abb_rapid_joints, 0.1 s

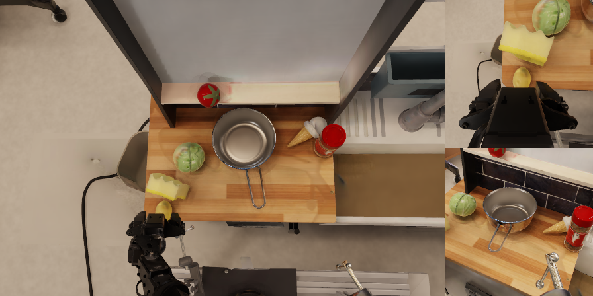R joints 53 -14 59 -38 23 86, 169 170 79, 45 17 -88, 4 -98 -17, 47. Camera 149 0 785, 22 8 -97, 3 -100 -7
MoveAbsJ [53.0,-14.4,58.6,-38.3,23.5,86.0], vmax, fine, tool0;
g_MoveTo 47.0;

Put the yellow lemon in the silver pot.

MoveAbsJ [54.3,-10.4,55.4,-35.9,28.3,81.3], vmax, fine, tool0;
g_MoveTo 47.3;
